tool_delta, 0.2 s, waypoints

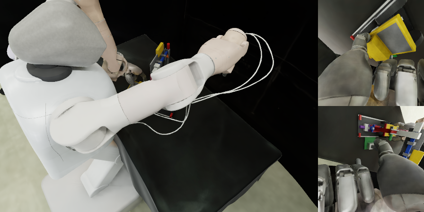R 203 679 696, -47 86 -19, -64 -48 -60, 57, tips -53 -64 202, -50 -132 201, -22 -78 97, -3 -80 91, 16 -85 80. L -115 843 778, 15 96 -23, 38 16 91, 64, tips -52 61 199, -51 139 199, -25 78 97, -3 80 93, 15 86 83. Camera 950, -1 79 61, 100 1 0

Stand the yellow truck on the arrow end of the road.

R500500500500500500502t500500500i500501500 L500500500500500500482i500500500m500500500
